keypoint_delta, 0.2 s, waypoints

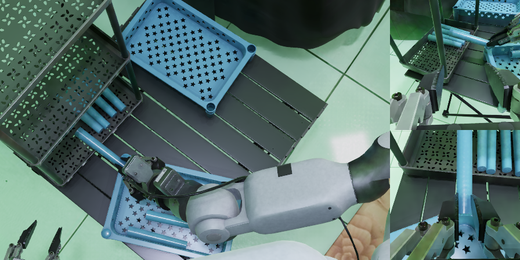R -158 1246 216, -61 67 42, 57 0 82, 17. L -283 1143 71, 21 50 84, 97 0 -25, 45. Camera 1334, 0 97 23, 100 0 0

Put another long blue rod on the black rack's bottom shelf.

R448506544512500519494500491 L499500500496501501505501499
